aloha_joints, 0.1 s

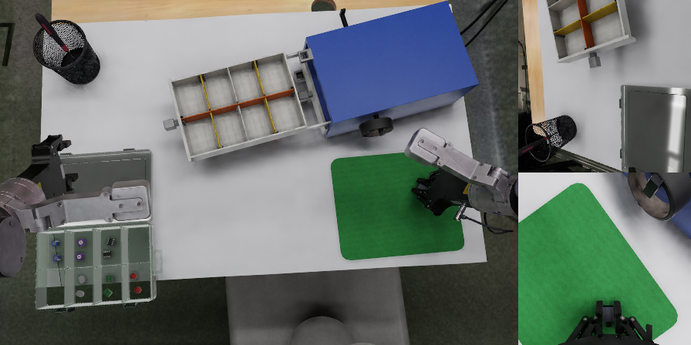R joints 33 63 -72 -117 55 50 -4, 299 -151 20, 21 31 -93, 82 -57 0, 13. L joints 53 69 -39 -120 17 17 -52, 351 426 159, 50 0 -86, -86 -1 -50, 45. Camera 204 146 816, 17 -1 -98, -6 -100 0
[0.928, 1.200, -0.681, -2.099, 0.303, 0.288, -0.901, 0.65, 0.577, 1.095, -1.251, -2.043, 0.952, 0.865, -0.070, 0.19]

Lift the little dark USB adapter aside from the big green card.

[0.928, 1.200, -0.681, -2.099, 0.303, 0.288, -0.901, 0.63, 0.635, 1.048, -1.242, -2.091, 0.949, 0.963, -0.053, 0.00]
